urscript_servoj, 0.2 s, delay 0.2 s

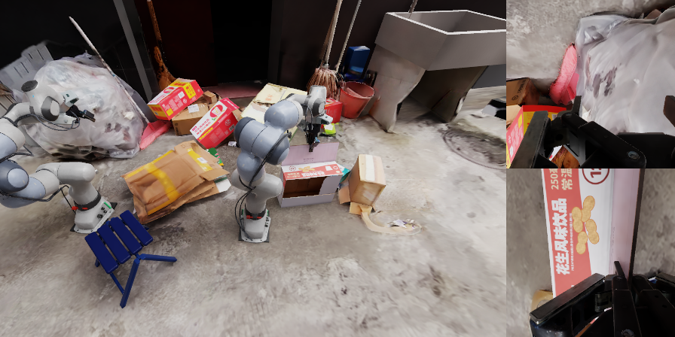R joints -15 -26 -23 -131 -20 97 44, 256 -772 346, -23 -5 -97, 94 25 -24, 3. L joints 5 -63 7 -158 1 126 8, 351 536 410, 51 -1 -86, -2 100 -2, 88. Camera -719 -481 1163, 70 2 -71, 5 -100 2
servoj([-0.2600, -0.4484, -0.3981, -2.2879, -0.3575, 1.6994, 0.7761]) # right
rq_move(247) # right
servoj([0.0862, -1.0988, 0.1221, -2.7648, 0.0177, 2.2020, 0.1413]) # left
rq_move(0) # left

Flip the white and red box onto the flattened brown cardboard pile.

servoj([-0.2610, -0.4159, -0.4018, -2.2619, -0.3431, 1.6851, 0.7692]) # right
rq_move(255) # right
